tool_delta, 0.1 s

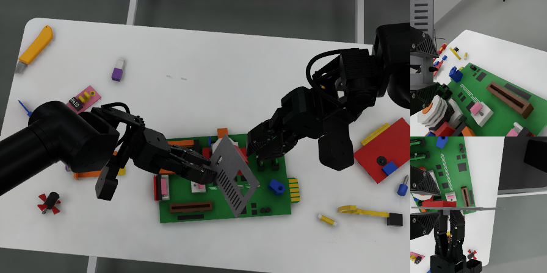R 100 916 268, -55 80 -24, -83 -52 17, 25. L 3 1022 254, 83 53 -17, -28 66 70, 38. Camera 1158, 0 95 31, 100 0 0

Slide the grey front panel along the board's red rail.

R500502520499500500501 L500500500500500500488
